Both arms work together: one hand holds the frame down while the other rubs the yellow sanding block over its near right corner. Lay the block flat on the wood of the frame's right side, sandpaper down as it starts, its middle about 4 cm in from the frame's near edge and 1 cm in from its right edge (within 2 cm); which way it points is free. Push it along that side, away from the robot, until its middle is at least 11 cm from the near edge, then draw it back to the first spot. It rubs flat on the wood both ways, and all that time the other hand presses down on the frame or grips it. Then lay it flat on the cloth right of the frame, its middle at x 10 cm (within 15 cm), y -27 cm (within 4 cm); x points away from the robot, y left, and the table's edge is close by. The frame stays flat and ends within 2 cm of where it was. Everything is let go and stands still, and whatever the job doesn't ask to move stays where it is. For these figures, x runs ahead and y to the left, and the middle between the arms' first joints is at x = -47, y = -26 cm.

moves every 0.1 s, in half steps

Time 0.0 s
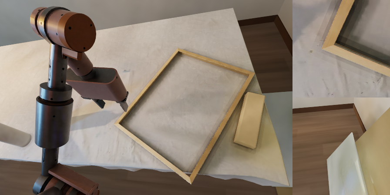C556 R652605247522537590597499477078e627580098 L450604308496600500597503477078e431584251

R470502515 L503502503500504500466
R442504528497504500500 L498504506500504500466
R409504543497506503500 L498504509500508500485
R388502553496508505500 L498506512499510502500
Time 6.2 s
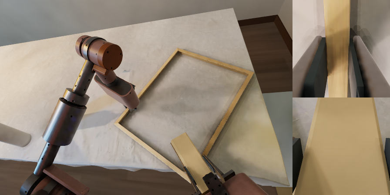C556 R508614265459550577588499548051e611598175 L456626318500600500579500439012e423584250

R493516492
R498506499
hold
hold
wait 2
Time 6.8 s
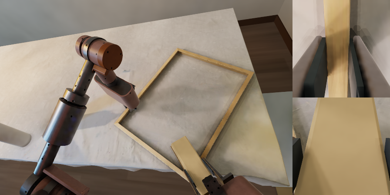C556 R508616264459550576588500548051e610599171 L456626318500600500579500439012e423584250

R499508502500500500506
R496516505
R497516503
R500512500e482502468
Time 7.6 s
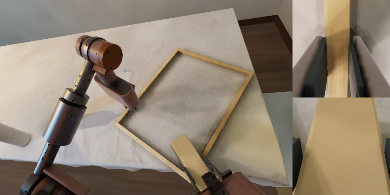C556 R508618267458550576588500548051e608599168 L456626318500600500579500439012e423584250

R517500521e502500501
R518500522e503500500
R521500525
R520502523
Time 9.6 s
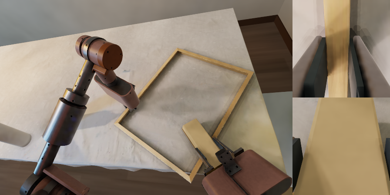C556 R517618277459549577588500547051e613599173 L456626318500600500580500439012e423584250

R470502461
R469502462
R469502462
R472502462
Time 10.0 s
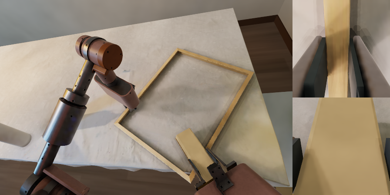C556 R511618270459549577588499547051e609599168 L456626318500600500579500439012e423584250

R477502468e474500466
R483502476e475498470
R490502487
R497502495
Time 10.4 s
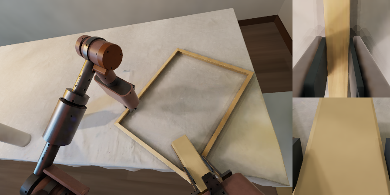C556 R508618266459549577588499548051e605599163 L456626318500600500579500439012e423584250

hold
hold
R510474503498502499500
R521446509498506499500
R559462529502518501500
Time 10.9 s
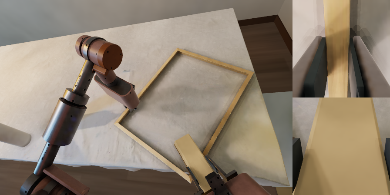C556 R511613267462550578590500544051e605599163 L456626318500600500580500439012e423584250

R593486547502528501500
R608500551500532500500
R609502549500532500500
R608502548500532500500
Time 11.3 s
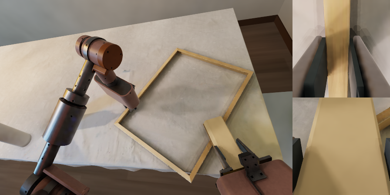C556 R533612277480550584597500523051e606599161 L456626318500600500580500440012e423584250

R608502548500532500500e517502517
R606502550501532498500e520502526
R608500551501532496500
R573528533501520498500
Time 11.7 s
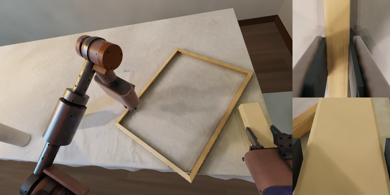C556 R554614287500550587600500500051e608599163 L456626318500600500580500440012e423584250

R537554517500510500500
R517550508e524502512
R506536502e524502514
R500516500
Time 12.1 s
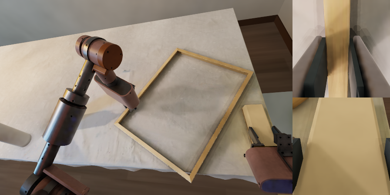C556 R557623288503550586600500497051e611600165 L456626318500600500580500440012e423584250

R500504500
hold
hold
R500500500500500500523 L500500500500500500524
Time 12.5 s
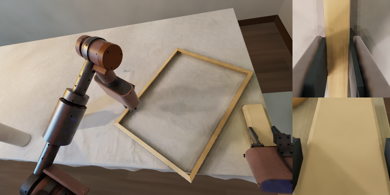C556 R557623288502550587600500497058e612600165 L456626318500600500580500440018e423584250

R500500500500500500523 L498500499500500500524
R500500500500500500508 L500500500500500500513
L500500500
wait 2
R498476499 L500478500
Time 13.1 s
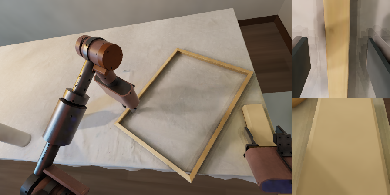C556 R558622288503550586600499497074e611600165 L456625318500600500580500440036e423583251

R498454499 L501456498
R497434487 L502436501
R499426476 L502426501
R498438478e508500512 L502438501
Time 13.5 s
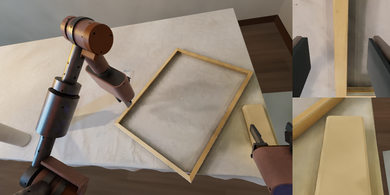C556 R557610285503550586600499497074e610600166 L455613318499600500580500439036e424580255

R497456482e513500518 L500456503
R496476492 L500478503
R498494499 L500494500
hold
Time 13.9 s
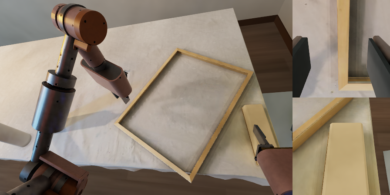C556 R557605283502550587600500497074e611599167 L455608318499600500580501439036e424579257

hold
hold
hold
hold
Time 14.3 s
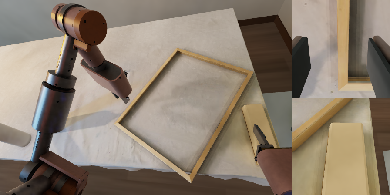C556 R557605283503550587600500497074e611599167 L455608318499600500580501440036e424579257

hold
hold
hold
hold
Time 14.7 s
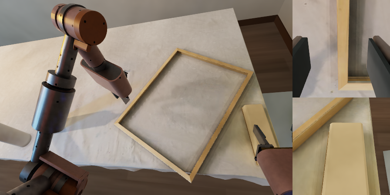C556 R557605284503550587600500497074e611599167 L455608318499600500580501440036e424579257

hold
hold
hold
hold
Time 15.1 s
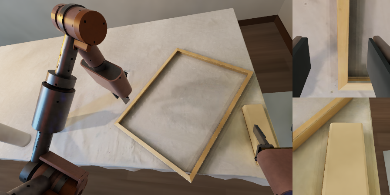C556 R557605283503550587600500497074e611599167 L455608318499600500580501440036e424579257

done
